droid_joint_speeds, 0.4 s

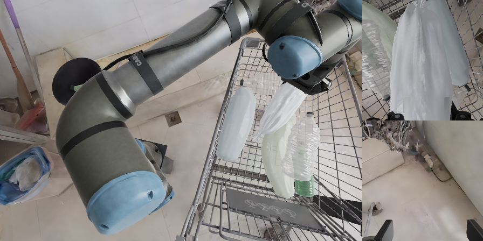R joints -72 -54 -110 -79 83 14, 373 -529 845, 48 0 -88, 3 -100 1, 88. L joints -132 -97 -83 -92 88 -197, 298 10 742, -7 2 -100, 42 91 -2, 45. Camera -16 198 1360, 23 17 -96, 24 -96 -11

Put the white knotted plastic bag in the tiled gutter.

[0.00, 0.00, 0.00, 0.00, 0.00, 0.00, 0.00, 0.39, 0.15, 0.24, -0.45, 0.00, 0.34, 0.89]
